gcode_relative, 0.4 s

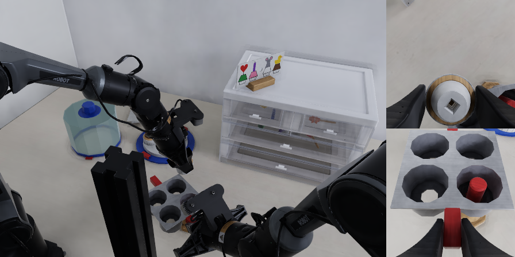R 177 10 75, 40 67 -63, 86 -50 1, 15. L 293 85 132, 28 -27 -92, -69 -73 0, 44. Camera -199 -140 657, 72 30 -62, 38 -93 0

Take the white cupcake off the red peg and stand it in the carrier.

T1 G91 G1 X1.3 Y2.6 Z27.7 A-0.2 B0.2 C0.1 S0.0
T2 G91 G1 X33.1 Y29.1 Z-16.5 A-0.4 B0.3 C19.2 S43.0
